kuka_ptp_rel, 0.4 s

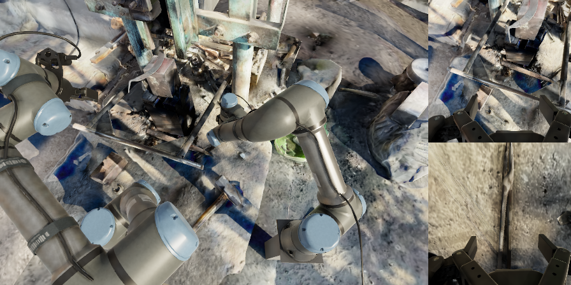R joints -52 -139 -99 -30 90 89, 584 -69 74, 3 2 -100, -78 -63 -4, 88. L joints -45 -54 -112 -85 70 41, 372 421 622, 45 -2 -89, 0 -100 2, 88. Camera -128 -26 1249, 48 1 -88, 2 -100 0

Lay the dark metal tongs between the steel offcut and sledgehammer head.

R: PTP_REL {A1 0.55, A2 -1.78, A3 0.22, A4 0.92, A5 -0.08, A6 1.53}
